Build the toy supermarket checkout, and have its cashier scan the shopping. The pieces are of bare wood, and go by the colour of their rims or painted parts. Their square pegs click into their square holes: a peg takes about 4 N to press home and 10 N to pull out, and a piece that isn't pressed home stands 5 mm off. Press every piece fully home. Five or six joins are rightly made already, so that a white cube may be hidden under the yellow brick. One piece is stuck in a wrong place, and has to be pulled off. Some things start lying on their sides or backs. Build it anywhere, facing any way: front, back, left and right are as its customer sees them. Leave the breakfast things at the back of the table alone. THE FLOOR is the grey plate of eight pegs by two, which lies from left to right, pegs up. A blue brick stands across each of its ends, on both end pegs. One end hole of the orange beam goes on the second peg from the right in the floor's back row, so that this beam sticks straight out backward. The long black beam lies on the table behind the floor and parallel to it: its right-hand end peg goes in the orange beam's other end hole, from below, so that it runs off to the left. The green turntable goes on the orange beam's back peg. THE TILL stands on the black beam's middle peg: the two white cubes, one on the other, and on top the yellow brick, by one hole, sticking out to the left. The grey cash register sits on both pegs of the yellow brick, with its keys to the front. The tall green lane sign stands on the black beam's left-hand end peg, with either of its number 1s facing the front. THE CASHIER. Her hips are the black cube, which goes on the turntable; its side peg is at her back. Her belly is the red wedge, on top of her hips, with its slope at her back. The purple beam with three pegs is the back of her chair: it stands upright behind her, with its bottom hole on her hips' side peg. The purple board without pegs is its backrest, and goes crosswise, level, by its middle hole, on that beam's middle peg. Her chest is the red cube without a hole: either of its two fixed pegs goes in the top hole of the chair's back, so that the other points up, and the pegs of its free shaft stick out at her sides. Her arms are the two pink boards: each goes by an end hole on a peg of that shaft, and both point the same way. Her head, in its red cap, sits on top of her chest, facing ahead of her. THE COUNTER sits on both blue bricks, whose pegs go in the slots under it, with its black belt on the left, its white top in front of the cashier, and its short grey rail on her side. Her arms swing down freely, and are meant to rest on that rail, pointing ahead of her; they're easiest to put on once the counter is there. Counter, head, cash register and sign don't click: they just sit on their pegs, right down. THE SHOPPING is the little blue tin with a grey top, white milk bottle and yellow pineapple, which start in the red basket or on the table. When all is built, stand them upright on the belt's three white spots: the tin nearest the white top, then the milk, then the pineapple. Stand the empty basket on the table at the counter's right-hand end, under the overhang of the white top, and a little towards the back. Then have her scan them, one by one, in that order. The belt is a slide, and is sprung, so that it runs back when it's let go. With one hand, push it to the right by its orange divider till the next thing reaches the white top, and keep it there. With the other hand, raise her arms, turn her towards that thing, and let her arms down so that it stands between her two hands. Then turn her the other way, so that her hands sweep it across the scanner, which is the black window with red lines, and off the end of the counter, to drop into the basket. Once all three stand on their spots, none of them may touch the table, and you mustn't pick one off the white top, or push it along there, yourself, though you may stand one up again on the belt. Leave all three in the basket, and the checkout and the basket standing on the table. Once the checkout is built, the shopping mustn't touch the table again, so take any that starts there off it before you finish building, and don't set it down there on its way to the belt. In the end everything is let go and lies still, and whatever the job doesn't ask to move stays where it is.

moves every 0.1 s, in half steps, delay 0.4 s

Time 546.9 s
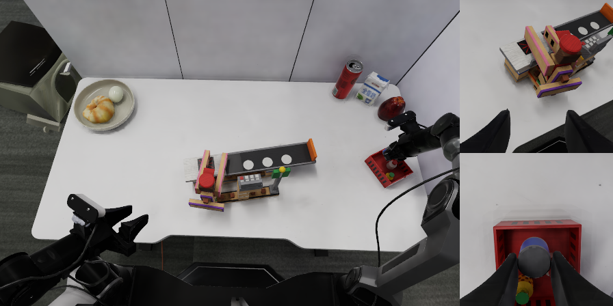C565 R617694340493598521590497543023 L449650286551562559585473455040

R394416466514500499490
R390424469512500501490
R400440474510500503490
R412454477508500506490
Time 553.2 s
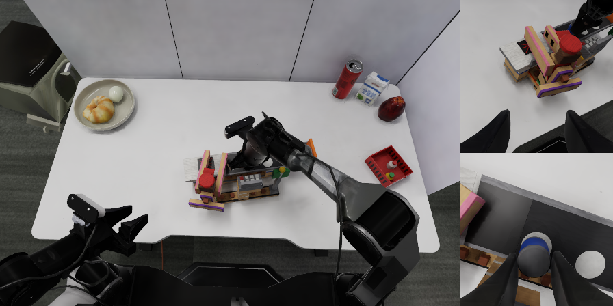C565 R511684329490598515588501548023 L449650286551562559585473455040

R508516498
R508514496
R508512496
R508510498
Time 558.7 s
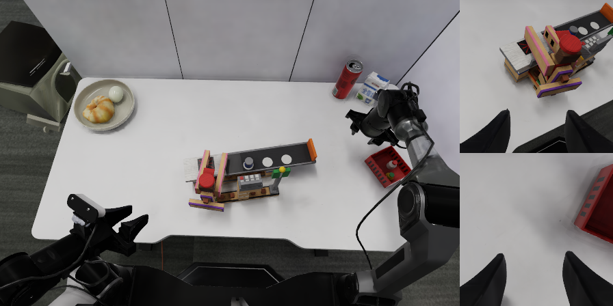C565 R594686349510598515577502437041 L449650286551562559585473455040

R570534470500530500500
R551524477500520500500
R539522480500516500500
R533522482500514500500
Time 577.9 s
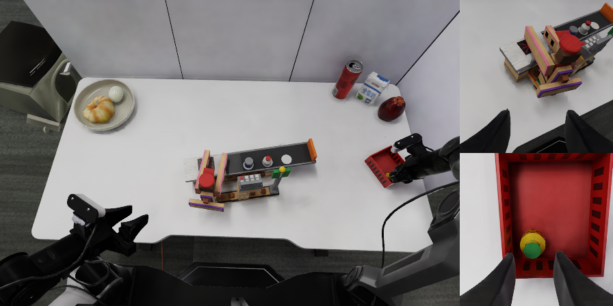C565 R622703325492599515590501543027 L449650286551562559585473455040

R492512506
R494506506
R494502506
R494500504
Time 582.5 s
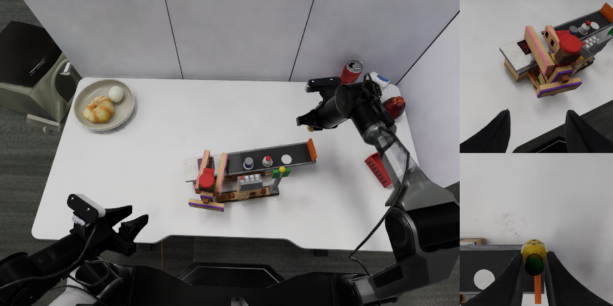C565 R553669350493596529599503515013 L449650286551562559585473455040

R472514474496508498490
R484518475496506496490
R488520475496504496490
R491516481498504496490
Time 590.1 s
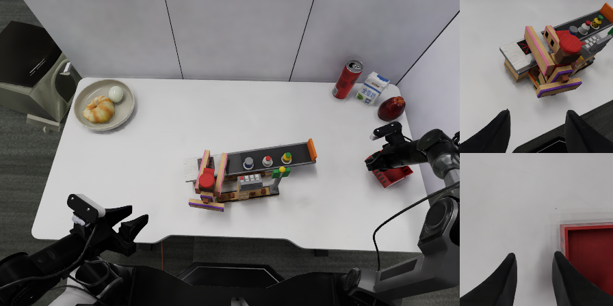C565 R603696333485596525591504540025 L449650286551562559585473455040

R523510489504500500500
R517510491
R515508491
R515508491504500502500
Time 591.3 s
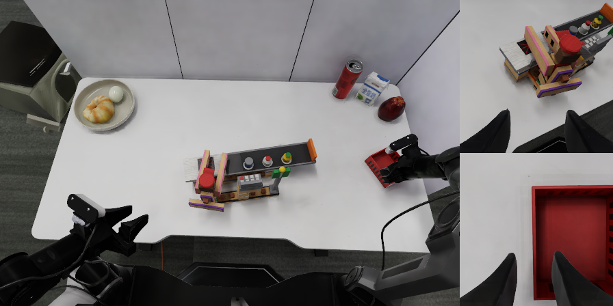C565 R614700327486595529590500544025 L449650286551562559585473455040

hold
hold
hold
hold
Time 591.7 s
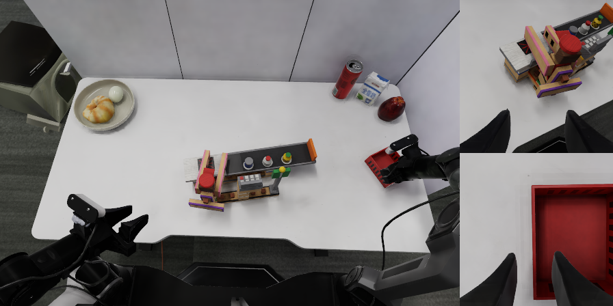C565 R614700327486594529590500543025 L449650286551562559585473455040

hold
R496516506
R493528510
R489532515
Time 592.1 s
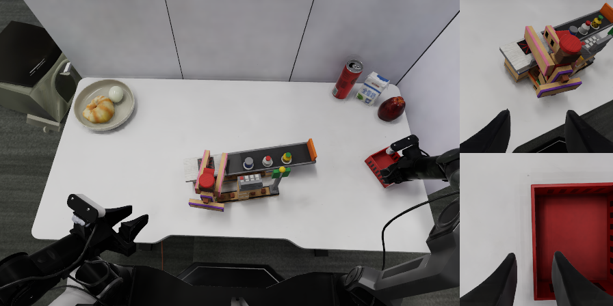C565 R614700327485594530590501543025 L449650286551562559585473455040

R489528515
R489522513
R491518511
R491516511
R493512508
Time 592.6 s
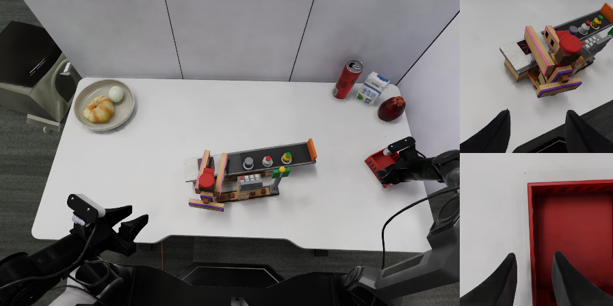C565 R614705328485594530591501541025 L449650286551562559585473455040

R493512508
R491514509
R491512509
R492508506
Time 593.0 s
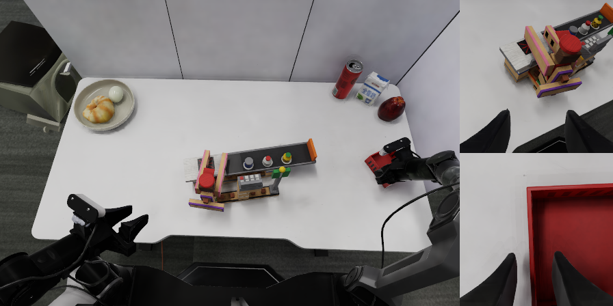C565 R613708329485594530591501541025 L449650286551562559585473455040

R492502504
R492500502
R492500502
R492498502500496500476
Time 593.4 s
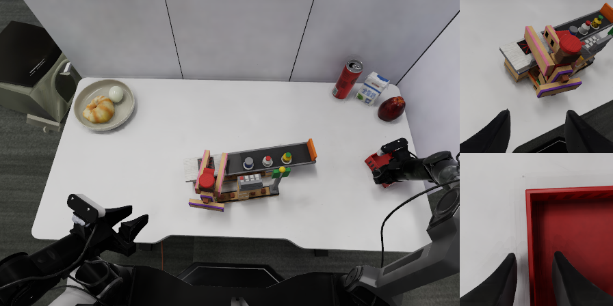C565 R613710330485594530591501541025 L449650286551562559585473455040

R494498502500496500476
R498498502500498500490
hold
hold
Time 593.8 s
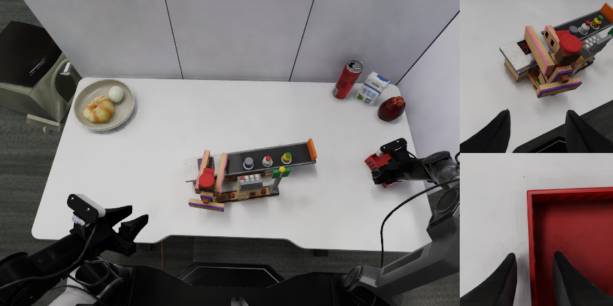C565 R612710330485594530591501542018 L449650286551562559585473455040

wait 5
R502476502
R502452502
R485446525
R471448548500498502498
R460454563498496502498
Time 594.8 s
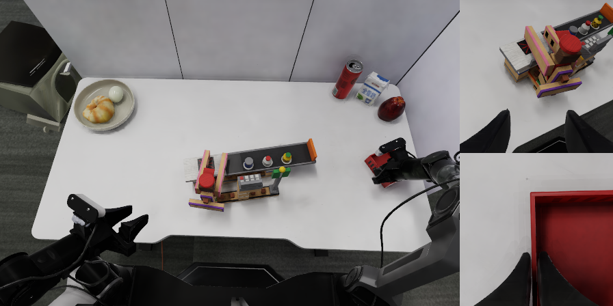C565 R612710331485594530591501542003 L449650286551562559585473455040

R470470542
R466480538
R459484543494500502498
R449478555494500502498
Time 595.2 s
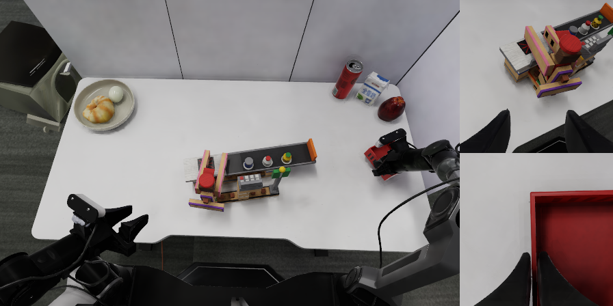C565 R609703336484594530590501544003 L449650286551562559585473455040

R462482538
R460484536
R452486539496502500498
R443486550
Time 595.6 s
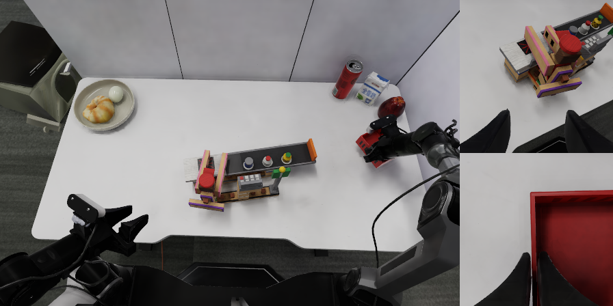C565 R604700343483594529589502545003 L449650286551562559585473455040

R458488535496502500498
R458490533
R450490535496502498498
R438488542496504496498
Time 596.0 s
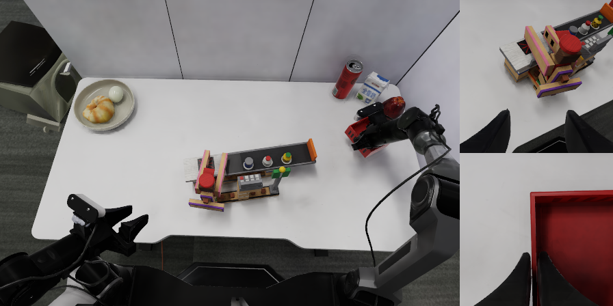C565 R595698351482595527589504545003 L449650286551562559585473455040

R454490529
R454490527
R446492529498504498498
R436490536498506496498
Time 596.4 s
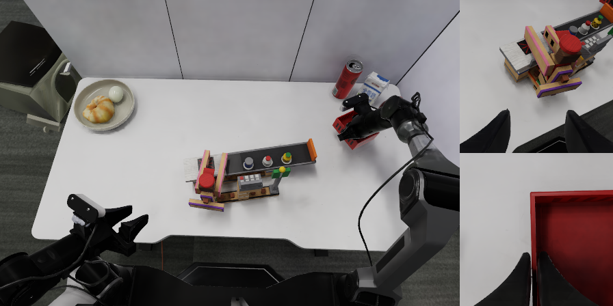C565 R585697358482595524589506545003 L449650286551562559585473455040

R451492525
R449494521
R443494521498506498498
R431494526500506496498
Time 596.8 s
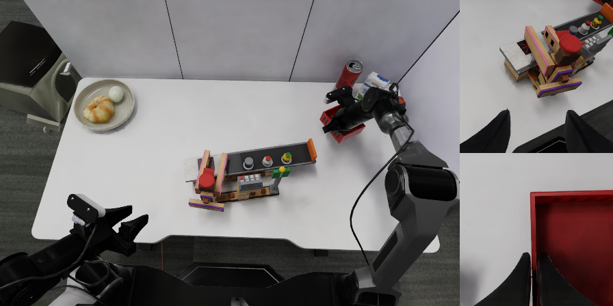C565 R575696363483596523590505544003 L449650286551562559585473455040

R449492519
R449494515500506498498
R441494518500506498498
R431496520502508498498
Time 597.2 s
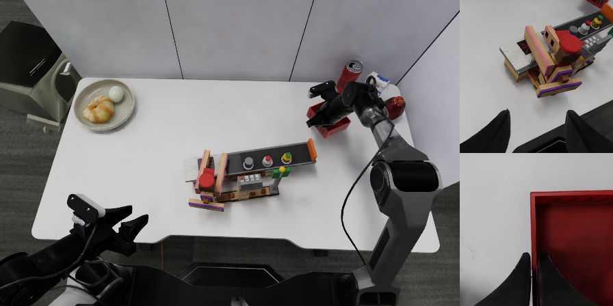C565 R564696367485596522590505542003 L449650286551562559585473455040

R449494513502506498498
R446496509502506498498
R440496510502506496498
R431496512504508496498
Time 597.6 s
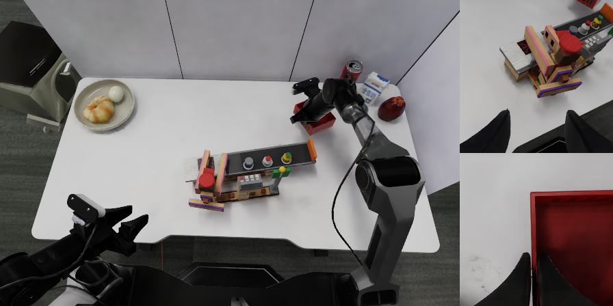C565 R553696370486597521591504541003 L449650286551562559585473455040

R446496509504506498498
R446498505504506498498
R440498506504508498498
R430498506506510498498
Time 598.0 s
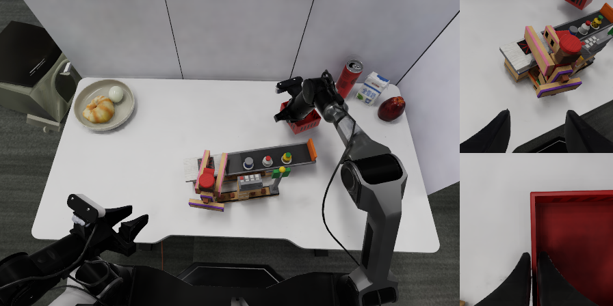C565 R542697372488597522592503539003 L449650286551562559585473455040

R448496503504506500498
R446498499504506500498
R440500500506506500498
R432502498506510500498
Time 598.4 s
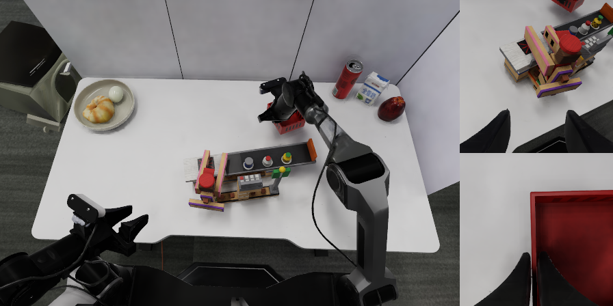C565 R531699372489597523593502536003 L449650286551562559585473455040

R448498499506506500498
R446500495506506500498
R441502494506506500498
R438504494506508502498
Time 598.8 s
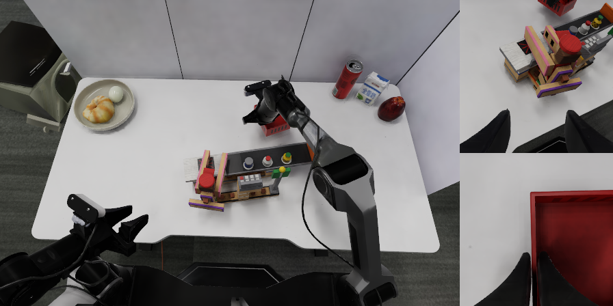C565 R520700372490596525594501534003 L449650286551562559585473455040

R449502493506506502498
R458500495506506502498
R466500498506506500498
R470498502508504502498
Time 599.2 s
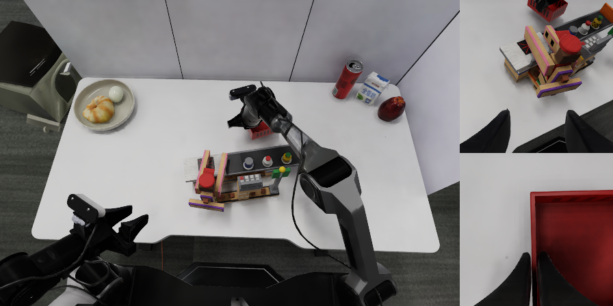C565 R511702370490596527595501532003 L449650286551562559585473455040

R472496500508504502498
R476496501506502502498
R480496505506502502498
R484494507506502502498
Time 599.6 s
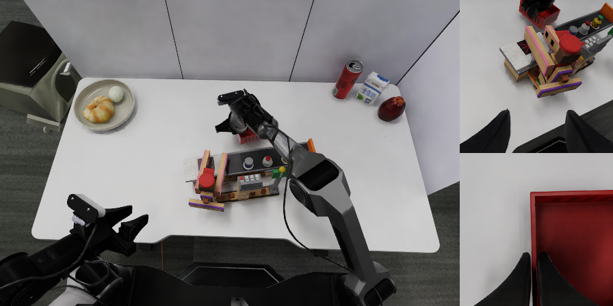C565 R501705367491596528596501530003 L449650286551562559585473455040

R486492507506504502498
R486490507506504502498
R484490505506502502498
R490490507506502502498
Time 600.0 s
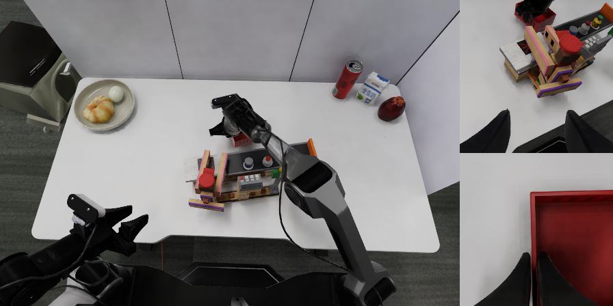C565 R497707366490595528596501529003 L449650286551562559585473455040

R496488508506502500498
R501486510506502500498
R503486510506502500498
R503488510
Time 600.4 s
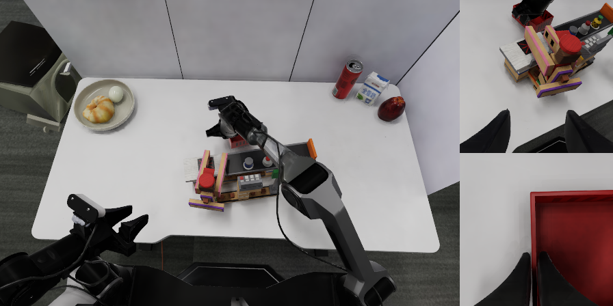C565 R495707365490595529596501528003 L449650286551562559585473455040

R503488510
R500488508
R500490506
R498490506
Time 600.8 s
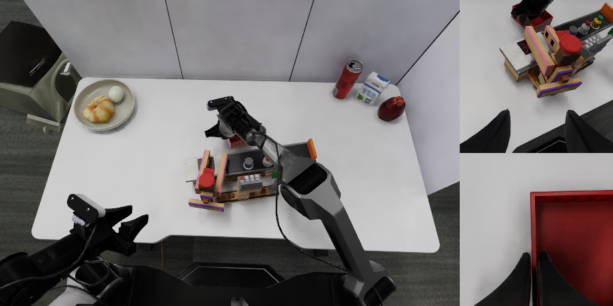C565 R494707365491595530596501528003 L449650286551562559585473455040

R498492504
R498492502
hold
hold
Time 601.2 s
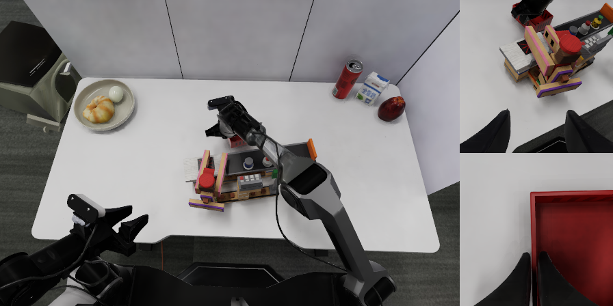C565 R494707366491595531596500527003 L449650286551562559585473455040

hold
hold
hold
hold
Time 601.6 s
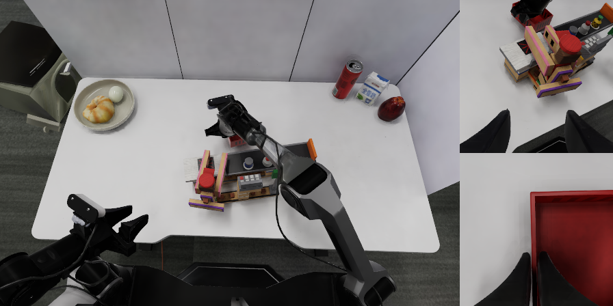C565 R494707366491595531596500527003 L449650286551562559585473455040

hold
R500510500
R500518500
R500524500
R502528496
R504528496
R506528494
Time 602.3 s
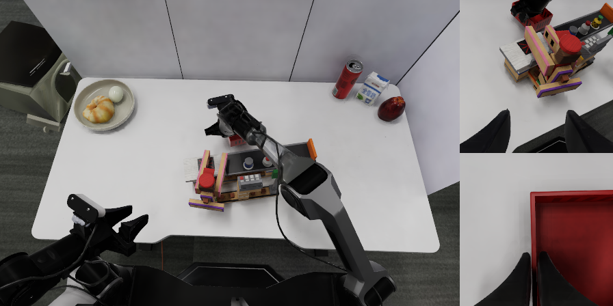C565 R494706366491594532596500527003 L449650286551562559585473455040

R504524496
R504522496
R504518496
R504518496
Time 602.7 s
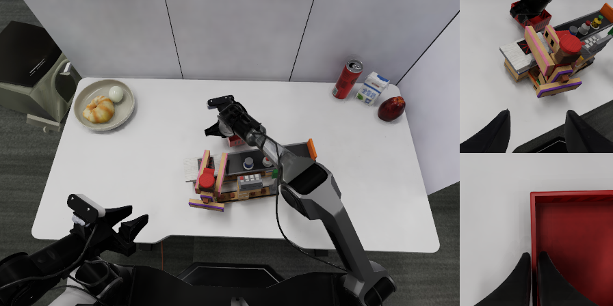C565 R493707367490594533596501527003 L449650286551562559585473455040

R504518496496498498515
R504516496498498498515
R504512496498498498510
R504512496
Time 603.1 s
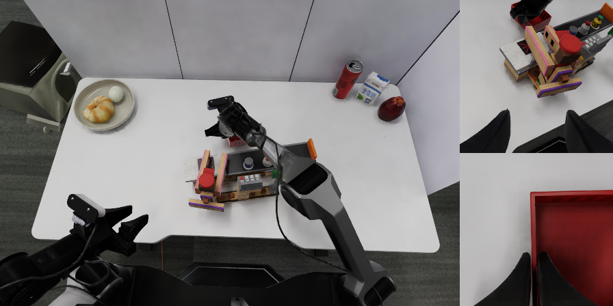C565 R494708367490594533596501527003 L449650286551562559585473455040

R504506498
R502506498
R504500496 L511484523492494502500
R504492494 L521470547484488505500
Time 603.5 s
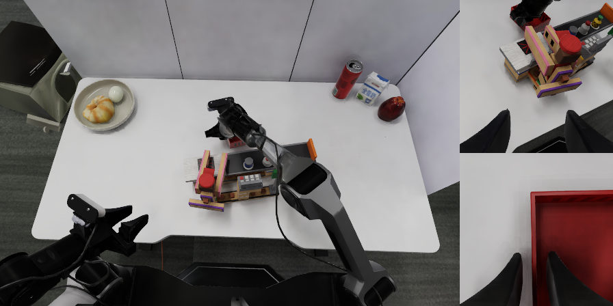C565 R494709366490594533596501527016 L449650286551562559585473455040

R504486494 L528458562480484505500
R502474494 L534462568480482505495
R504464492 L540472570480482505495
R503458488 L540480568480482505500
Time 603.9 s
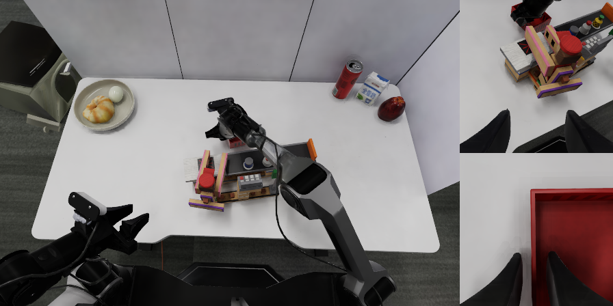C565 R494710366490594532596500528016 L450649288550564559586473456040

R505452484 L538488572482482507500
R505446480 L540494572485484509500
R505444478 L540498572485484509500
R531456484492504506500 L540502568487484509500
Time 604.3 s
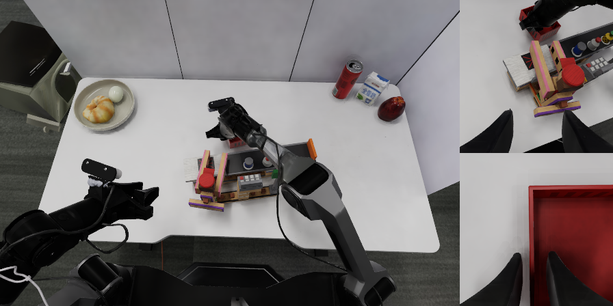C565 R494708365490594532596500528016 L456643299542571556590471468036

R558470490485508511500 L538506564488486507500
R580480497479512515500 L538510562488486507500
R570484502483510513500 L527508546492490506500
R568476500485510515495 L527514546492488506493
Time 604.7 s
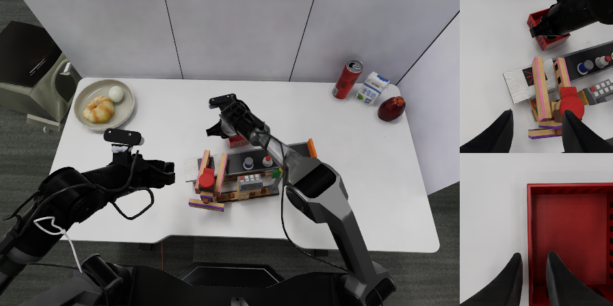C565 R496701363490594532596500528016 L463642312534578553594472480036

R570468496485510519495 L531522552490488507493
R574462494483510523500 L538528558491486509500
R558466496487510519500 L529522542492490506500
R558464494489510521500 L527526542492490506500
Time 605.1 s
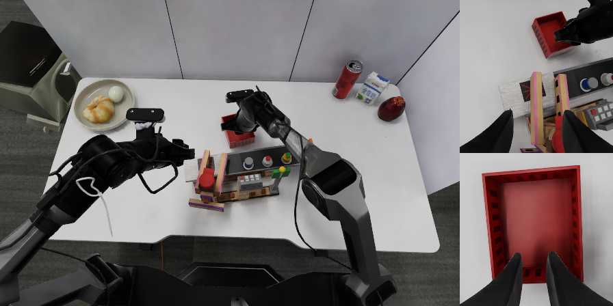C565 R506699363486596525597508523016 L469644321529582550596474488036

R562460490489510525500 L529530548493488508500
R569454486490510529500 L535538556493486508500
R552462493493508522500 L524530539494490508500
R551460489495510524500 L524534537494490506500
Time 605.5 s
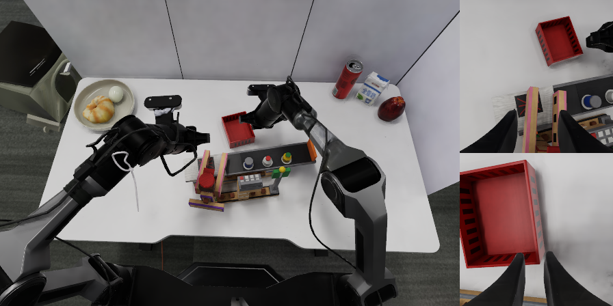C565 R518694364478596518597520516012 L475648331522585547597477496029

R553458485496510526500 L529540542493490508500
R559452482494512530500 L533548548493488508500
R565450484498514532494 L533558548493488510494
R565452480498514532494 L531562546493486510494
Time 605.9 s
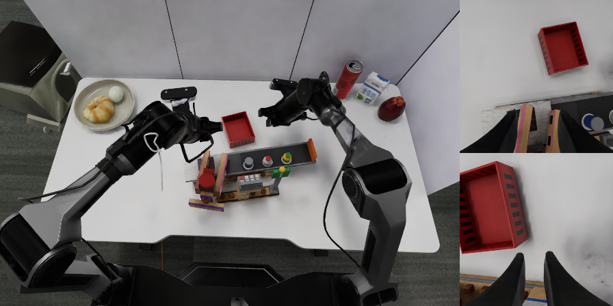C565 R529689363467593516594532508012 L480654339516588545598480503029

R559456478500514532500 L531560544493486508500
R555462477500516532496 L529564542494488508500
R553466475502516532500 L527566540494488508500
R551468475502516532500 L524566539495488510500
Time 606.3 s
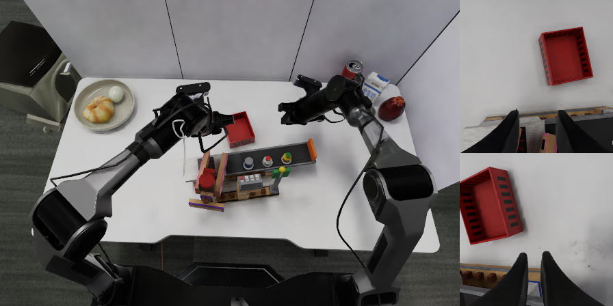C565 R539683361455587518589546500005 L486663347510590542598484510025

R548476473502518530500 L524570535495488510500
R544484469500518530500 L522570531497488510500
R538490470500518528500 L520568527496488508500
R525490480499512520500 L513546517498492506500
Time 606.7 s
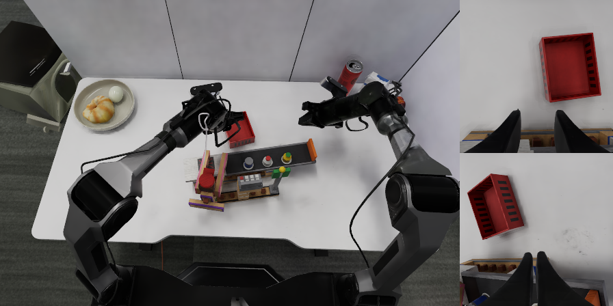C565 R550679358443579523580560491000 L491675355503592539598489518024

R517496481499510516500 L509538513498494506500
R511500479497510514500 L507532512498494506500
R509502477497510514500 L507530510498494506500
R509502483497508512500 L504528506498494506500
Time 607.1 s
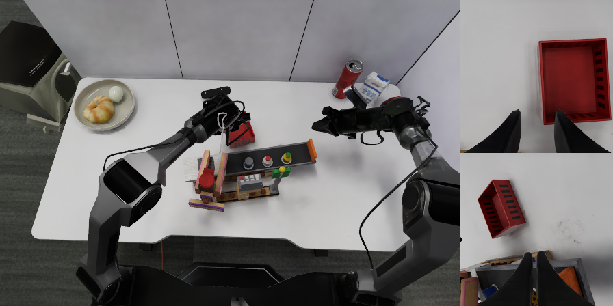C565 R558678354436571529569570482000 L494687360497593537597493524024

R509498489499508510500 L504524504498496506500
R507496492501506510500 L504518504500496506500
R506496492501506510500 L504516502
R506494494500506508500 L502514502
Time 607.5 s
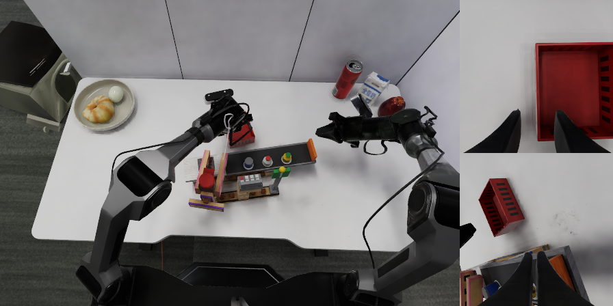C565 R560681350433568530564573476000 L496693363495593536596495527024

R506494494500506508500 L502514502498498504500
R504494494500506508500 L504512504
R502492496502504506500 L502506502
R502490500
